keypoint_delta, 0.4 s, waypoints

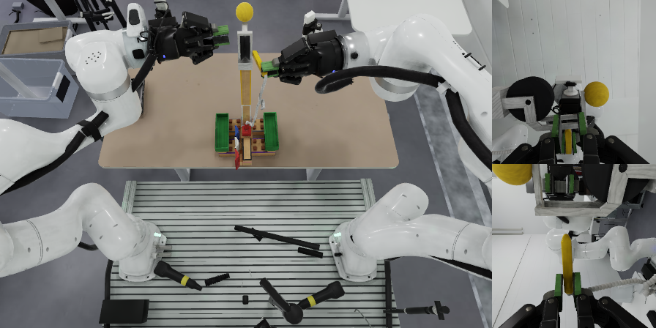R 44 507 461, -98 4 -19, 3 100 7, 12. L -56 497 558, 98 0 19, 0 -100 0, 20. Camera 1043, -1 91 41, 100 1 0

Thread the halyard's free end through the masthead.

R492496504499501505498478500 L500500500500504500500495500
